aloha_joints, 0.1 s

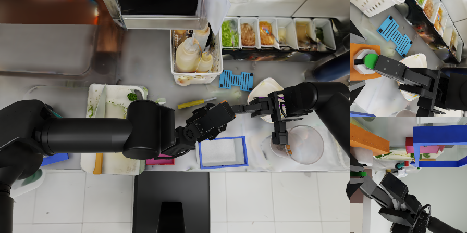R joints -57 -49 80 -58 89 -64 -75, 394 -200 139, -8 100 -6, -1 6 100, 11. L joints -68 24 -94 -112 87 31 37, 374 -153 148, 40 -65 -65, -86 -52 0, 55. Camera 293 -6 707, 14 -1 -99, 0 -100 1
[-1.192, 0.415, -1.638, -1.951, 1.521, 0.533, 0.640, 0.52, -0.994, -0.847, 1.393, -1.010, 1.550, -1.110, -1.314, 0.10]

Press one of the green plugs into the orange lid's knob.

[-1.192, 0.415, -1.638, -1.951, 1.521, 0.533, 0.640, 0.53, -1.001, -0.849, 1.402, -0.996, 1.573, -1.110, -1.347, 0.09]
